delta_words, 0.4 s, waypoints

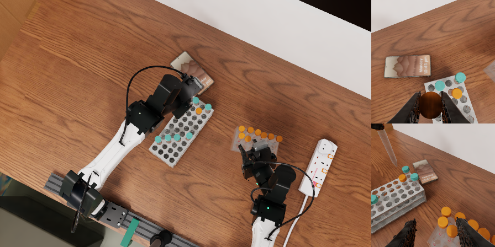R 189 1250 161, -34 41 85, 93 3 36, 37. L 8 1219 319, 52 73 45, 63 3 -77, 20. Camera 1470, 0 98 18, 100 0 0

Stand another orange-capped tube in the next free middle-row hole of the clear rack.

R left 35 up 10 near 40 tipaway 2 ccw 10 open 1 L right 40 up 40 near 60 tipaway 1 cw 22 tipright 1 close 6
